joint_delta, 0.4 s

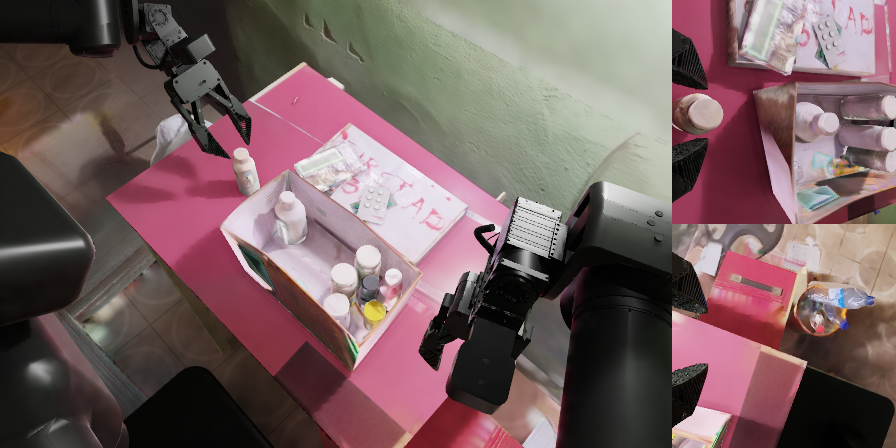R joints -119 -52 123 -81 -20 -89 92, 372 -315 217, -18 -8 -98, -38 93 -1, 44. L joints -92 75 -102 -104 43 14 -58, 434 234 116, 3 -64 -77, -100 -4 -1, 43. Camera 150 -336 876, 34 37 -86, 72 -70 -1

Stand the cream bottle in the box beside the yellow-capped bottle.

R500500500500500500500501 L504495498502502497504499
